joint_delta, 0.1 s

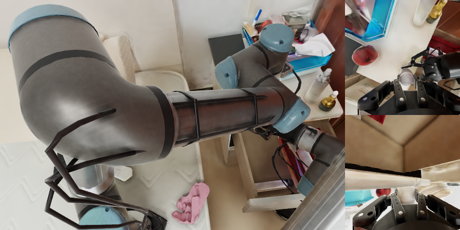R joints 70 -41 134 -204 -15 291, 525 -25 22, 41 88 -24, -91 42 0, 51. L joints 50 -68 104 -125 -90 -178, 524 -21 62, 0 0 -100, -67 -74 0, 42. Camera 66 5 752, 43 31 -85, 35 -92 -16

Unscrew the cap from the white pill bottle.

R500500500500500500460 L501493493513500277460
